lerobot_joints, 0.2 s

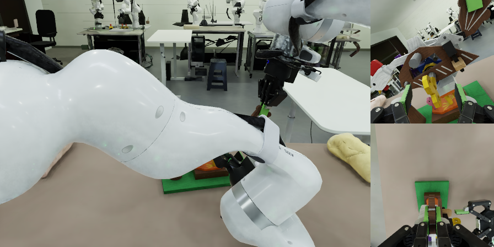R joints 26 15 -14 -89 16 102 88, 611 -207 220, -3 18 -98, -98 -22 -1, 11. L joints -55 33 -12 -104 103 91 -104, 509 -93 144, 97 24 5, 23 -81 -54, 72. Camera -112 2 541, 89 4 -45, 4 -100 0
{"right_j1.pos": 25.6, "right_j2.pos": 14.9, "right_j3.pos": -14.0, "right_j4.pos": -88.6, "right_j5.pos": 15.9, "right_j6.pos": 102.4, "right_j7.pos": 87.6, "right_grip.pos": 13, "left_j1.pos": -55.4, "left_j2.pos": 33.3, "left_j3.pos": -11.6, "left_j4.pos": -103.8, "left_j5.pos": 102.6, "left_j6.pos": 90.7, "left_j7.pos": -103.7, "left_grip.pos": 83}

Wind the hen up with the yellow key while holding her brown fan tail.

{"right_j1.pos": 25.6, "right_j2.pos": 14.9, "right_j3.pos": -14.0, "right_j4.pos": -88.6, "right_j5.pos": 15.9, "right_j6.pos": 102.4, "right_j7.pos": 87.6, "right_grip.pos": 0, "left_j1.pos": -54.8, "left_j2.pos": 32.8, "left_j3.pos": -12.0, "left_j4.pos": -104.5, "left_j5.pos": 103.0, "left_j6.pos": 91.2, "left_j7.pos": -120.5, "left_grip.pos": 83}
